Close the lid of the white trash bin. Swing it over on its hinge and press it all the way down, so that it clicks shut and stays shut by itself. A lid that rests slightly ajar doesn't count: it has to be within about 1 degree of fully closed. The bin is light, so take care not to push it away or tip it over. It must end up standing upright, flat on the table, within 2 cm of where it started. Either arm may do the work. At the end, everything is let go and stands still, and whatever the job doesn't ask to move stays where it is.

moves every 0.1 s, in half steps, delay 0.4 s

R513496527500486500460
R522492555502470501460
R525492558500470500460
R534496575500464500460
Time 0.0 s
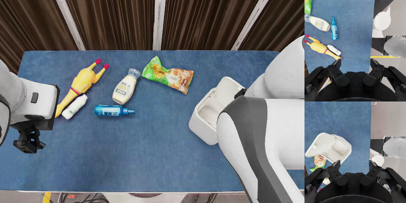C568 R550642290499600497498497400085e550556174 L426643291498600497499497400085e424556175

R535500586498458499460
R531504576498464499460
R532506583498460499460
R534506588498456499462
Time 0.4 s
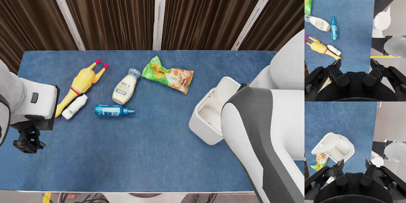C568 R552640295499600499508499400060e551555178 L426643291498600497499497400085e424556175

R529506575500462500471
R533508581501460498480
R537510587501458498488
R531508576499464497500
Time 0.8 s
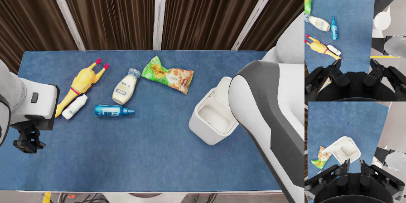C568 R557640305499600499526499403025e552551188 L426643291498600497499497400085e424556175

R532514579499464497500
R531516576499462497500
R530518573501464498500
R523516558501472498499
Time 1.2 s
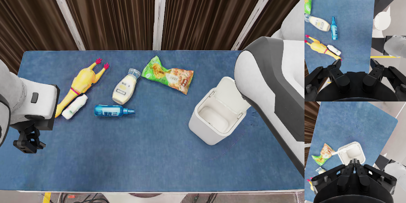C568 R561640315499600500544500410001e553549198 L426643291498600497499497400085e424556175

R518518549500476500499
R513520540500478500499
R511522535500480500499
R508522532500482500499
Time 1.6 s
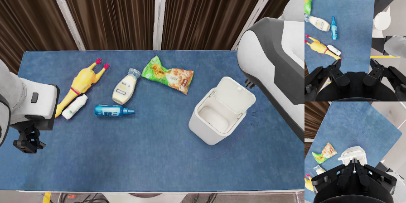C568 R565641324500600500558500419001e554549208 L426643291498600497499497400085e424556175

R505520528502484501499
R506518526501486503499
R506518526501486503499
R504516526501486503499
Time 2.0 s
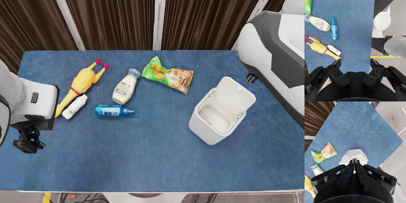C568 R567644329501600499566499425001e554549214 L426643291498600497499497400085e424556175

R503514523501488503499
R499512519501492503499
R498508514
R497506512
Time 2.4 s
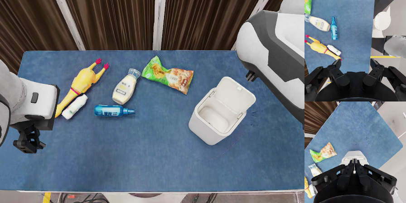C568 R569646331501600499570499429001e553549217 L426643291498600497499497400085e424556175

R497506512
R498506510
R498506510
R498506510
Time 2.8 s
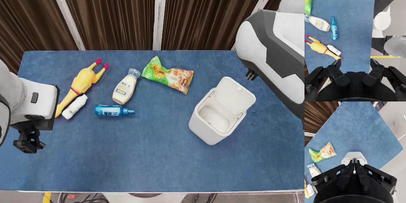C568 R569647332502600499572498431001e553549219 L426643291498600497499497400085e424556175

R496506509
R496506509
R499506508
R499504508
R499504508
R497504507
R498504506
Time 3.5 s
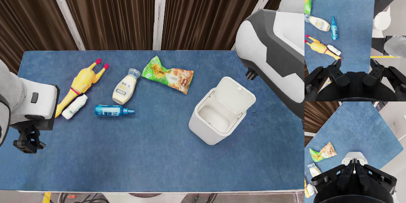C568 R569647333501600500573499431001e553549219 L426643291498600497499497400085e424556175

R498504506
R498504506
R498504506
R498504506
R498504506
R498502504
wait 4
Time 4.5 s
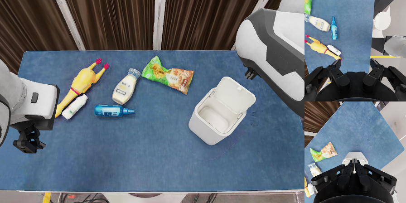C568 R569647333500600500573500432001e553549220 L426643291498600497499497400085e424556175

R492522492
R483542484500496500499
R464542461
R446534438
R436520421
R429508411
R429510405
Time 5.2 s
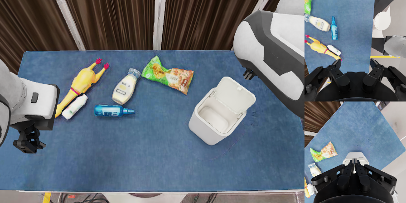C568 R568649334500600500574500433001e553549220 L426643291498600497499497400085e424556175

R432520404505504498499
R441540408503506497499
R449556415503506497499
R467546434504506495499
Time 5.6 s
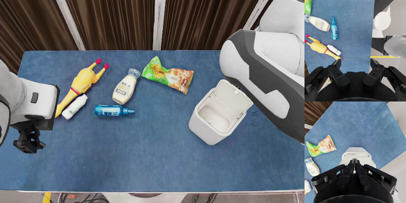C568 R559654327499600498576500435001e553549216 L426643291498600497499497400085e424556175

R477550447502504494499
R484548456502504494499
R486548461502504494499
R488540467502504494499
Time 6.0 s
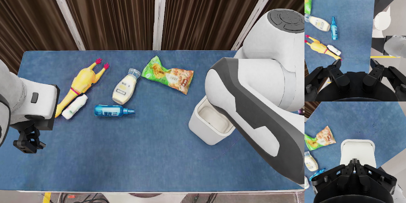C568 R550659317498600499575501434001e553549208 L426643291498600497499497400085e424556175

R492538473502504496499
R495536476500504496499
R496534479500504496499
R497530481500504496499
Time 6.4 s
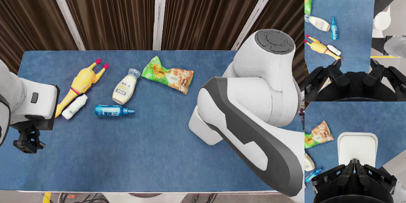C568 R547666313498600499575501434001e553549207 L426643291498600497499497400085e424556175

R496530483500504496499
R498530484500504496499
R497532486500504496499
R497534486500504496499
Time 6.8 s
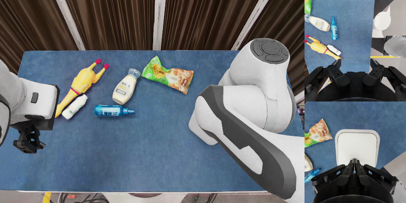C568 R547670311498600500575502434001e553549208 L426643291498600497499497400085e424556175

R497528486500504496499
R499526487500504496499
R499526487500504496499
R499526487500504496499
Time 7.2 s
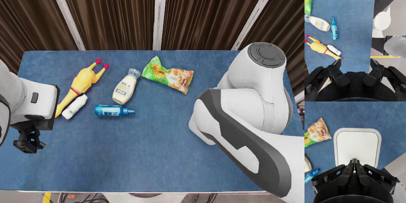C568 R547672311498600500576502435001e553549209 L426643291498600497499497400085e424556175

R499526487500504496499
R499526487500504496499
R499526487500504496499
R499526487500504496499
R499526487500504496499
R499492487500504496499
R499460487500504496499
R499426487500504496540
R498398484498504495540
R498378484498504495540
R501374483498504495540
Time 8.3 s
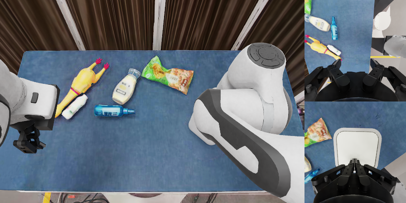C568 R547672311498600501575502434001e553549209 L426643291498600497499497400085e424556175

R504376480498504495540
R504380480499506493540
R504416480499506493540
R504450480499506493539
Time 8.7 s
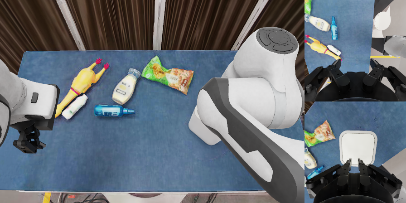C568 R546659312497600501576502435025e554549203 L426643291498600497499497400085e424556175

R505482478497506492531
R507498479495506491523
R506500481495504491515
R506500481495504491506
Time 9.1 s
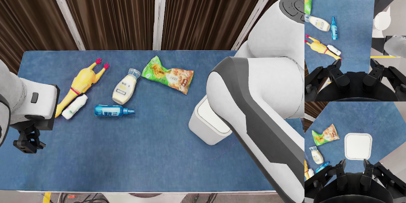C568 R546643312497600502576504435058e555550195 L426643291498600497499497400085e424556175

R506500481495504491500
R506500481495504491500
R507500483495504491500
R507500483497504492500
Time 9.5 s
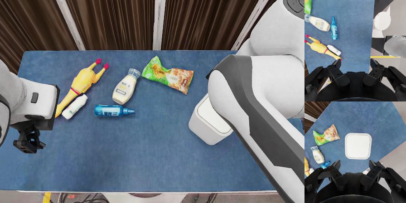C568 R546642312496600502576504435085e555550194 L426643291498600497499497400085e424556175

R508498486497504492500
R507498488499504493500
R509498489499504493500
R509498489498504495500
R509498489498504495500
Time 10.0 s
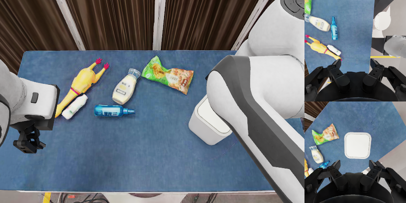C568 R545642311497600501576503435085e555550194 L426643291498600497499497400085e424556175

R509498489498504495500
R509498489498504495500
R509498489498504495500
R508498490498504495500
R506496492
R504496495
R503496497
R503496497
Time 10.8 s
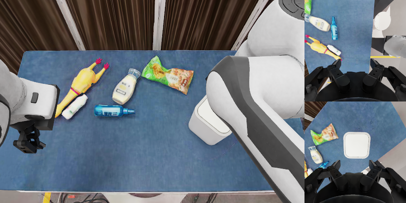C568 R546643310498600500575501434085e555550194 L426643291498600497499497400085e424556175

R503496497
R502496496
R502496496
R502496496
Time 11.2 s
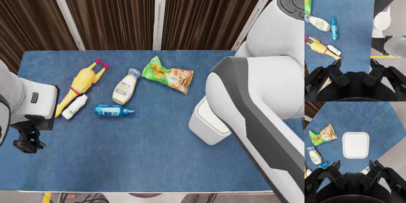C568 R546642310499600499574500433085e555550194 L426643291498600497499497400085e424556175

R502496496
R502496496
R502496496
hold
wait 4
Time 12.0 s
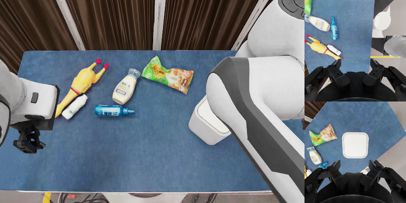C568 R546642309500600500574500433085e555550193 L426643291498600497499497400085e424556175

done
